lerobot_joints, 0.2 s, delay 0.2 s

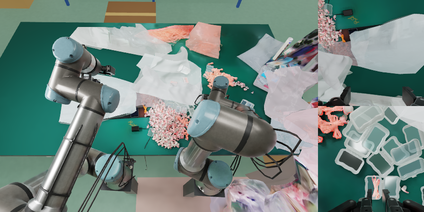R joints 69 -87 134 -138 -100 82, 399 -309 51, -4 -17 -99, 97 -23 0, 21. L joints 73 -125 111 -102 -82 -15, 373 313 420, 45 0 -89, 0 100 0, 87. Camera -154 31 1078, 49 1 -87, 5 -100 2
{"right_j1.pos": 68.9, "right_j2.pos": -87.0, "right_j3.pos": 134.1, "right_j4.pos": -138.1, "right_j5.pos": -99.8, "right_j6.pos": 82.1, "right_grip.pos": 24, "left_j1.pos": 73.2, "left_j2.pos": -125.4, "left_j3.pos": 111.4, "left_j4.pos": -102.0, "left_j5.pos": -82.4, "left_j6.pos": -15.1, "left_grip.pos": 100}

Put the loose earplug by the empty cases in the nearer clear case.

{"right_j1.pos": 60.4, "right_j2.pos": -85.2, "right_j3.pos": 131.9, "right_j4.pos": -137.2, "right_j5.pos": -93.9, "right_j6.pos": 68.2, "right_grip.pos": 24, "left_j1.pos": 73.2, "left_j2.pos": -125.4, "left_j3.pos": 111.4, "left_j4.pos": -102.0, "left_j5.pos": -82.4, "left_j6.pos": -15.1, "left_grip.pos": 100}
